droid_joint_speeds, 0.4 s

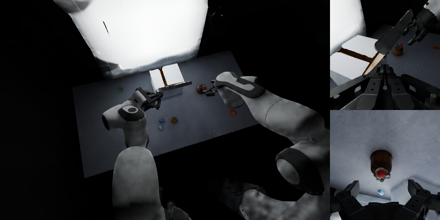R joints 3 33 -2 -109 71 161 40, 711 -234 103, 49 31 -81, -54 84 0, 85. L joints 2 23 -3 -110 -81 129 78, 689 92 237, 37 -78 -50, -91 -42 -1, 1. Camera 356 166 1009, 30 -9 -95, -29 -96 0

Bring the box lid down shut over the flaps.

[0.00, 0.00, 0.00, 0.00, 0.00, 0.00, 0.00, 0.00, -0.23, 0.23, 0.04, 0.47, 0.37, 0.41, -0.74, 0.99]
